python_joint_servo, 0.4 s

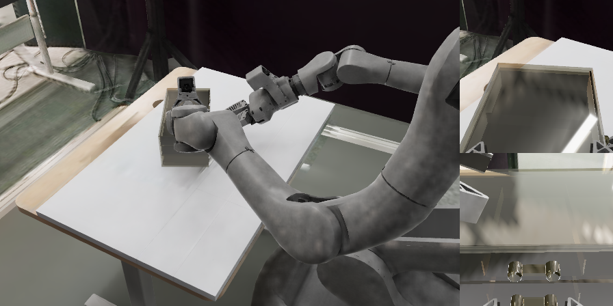R joints -63 -20 -5 -109 7 -34 22, 569 -134 53, 74 42 -53, 49 -87 -1, 45. L joints 34 19 26 -97 -7 38 -36, 610 -58 128, 50 -70 -51, -81 -58 1, 73. Camera 56 753 811, 36 -68 -64, -88 -48 1
right.servo_j([-1.095, -0.351, -0.085, -1.911, 0.130, -0.597, 0.379])
right.gripper.move(0.045)
left.servo_j([0.598, 0.339, 0.445, -1.687, -0.128, 0.671, -0.625])
left.gripper.move(0.073)

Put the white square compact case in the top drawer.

right.servo_j([-1.116, -0.360, -0.062, -1.973, 0.137, -0.640, 0.387])
right.gripper.move(0.048)
left.servo_j([0.535, 0.430, 0.506, -1.977, -0.103, 1.072, -0.698])
left.gripper.move(0.072)
